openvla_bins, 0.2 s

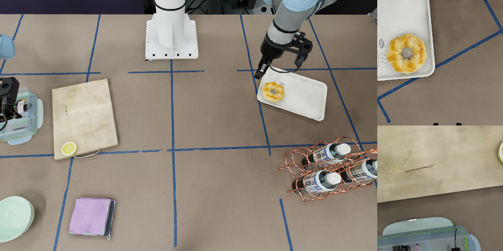R -625 -35 750, -4 41 91, 16 90 -40, 1. L 261 -193 762, -3 41 91, -45 81 -38, 24. Camera 810, 4 -41 -91

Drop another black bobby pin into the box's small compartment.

113 139 147 128 125 122 0 128 128 128 128 128 128 70
